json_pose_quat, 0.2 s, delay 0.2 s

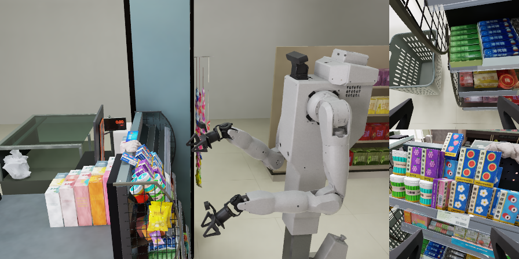R 640 30 165, 91 28 -29, 30 -95 1, 71. L 600 279 -161, 78 6 -62, -3 -99 -14, 89. Base. Camera 784 1633 846, -9 -93 -34, -99 10 0
{"right": {"position": [0.640, 0.030, 0.165], "rotation": [0.087, -0.794, -0.124, -0.588], "gripper": 0.071}, "left": {"position": [0.600, 0.279, -0.161], "rotation": [0.057, -0.898, 0.047, -0.433], "gripper": 0.089}, "base": [0.000, 0.000, 0.000]}

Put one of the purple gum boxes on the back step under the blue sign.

{"right": {"rotation": [0.087, -0.794, -0.124, -0.589], "gripper": 0.072}, "left": {"rotation": [0.057, -0.898, 0.047, -0.434]}, "base": [0.009, 0.018, 0.004]}
